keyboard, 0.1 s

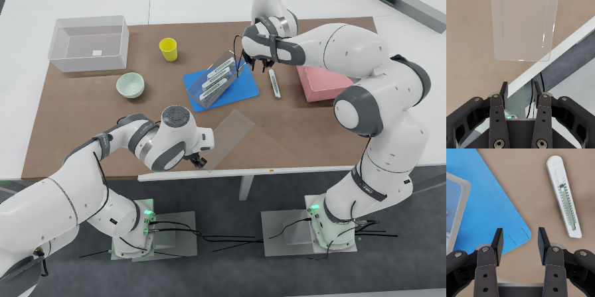R 133 925 727, 3 100 -2, 97 -3 -25, 42. L -129 936 322, 0 100 0, 77 0 -64, 41. Camera 1026, -2 93 37, 100 2 0

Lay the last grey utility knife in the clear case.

R> d13 f2 s7 q4 x1
